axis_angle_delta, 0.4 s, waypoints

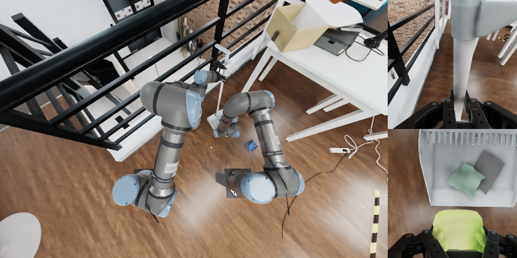R 490 -353 100, -1 0 -100, 52 -85 0, 72. L 752 -242 613, 52 -64 -56, -70 -70 14, 21. Camera 78 -7 1322, 33 0 -94, -1 -100 0

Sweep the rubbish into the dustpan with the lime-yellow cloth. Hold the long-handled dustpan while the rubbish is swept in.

right position: 0.0 -0.2 1.0; rotation: 0.10 -0.38 -0.92 1.1; gripper: 6.1
left position: 0.0 0.0 0.0; rotation: -0.62 -0.78 0.07 0.2; gripper: 0.0
